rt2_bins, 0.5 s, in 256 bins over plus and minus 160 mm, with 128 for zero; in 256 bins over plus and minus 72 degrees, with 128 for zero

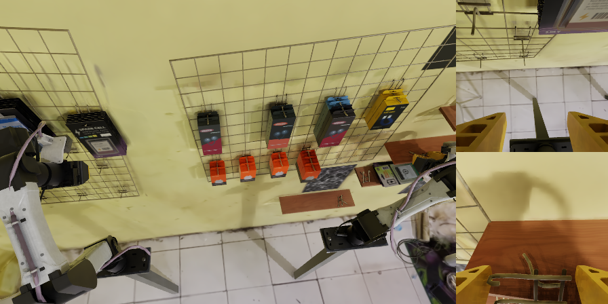R 251 -736 256, 91 22 -36, 17 -97 -16, 63. L 187 433 494, 46 -4 -89, -1 -100 3, 46. Camera -192 29 1144, 52 -3 -85, -10 -99 -2

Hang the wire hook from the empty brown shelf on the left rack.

0 60 213 113 164 144 114 195 126 78 119 115 114 104 131
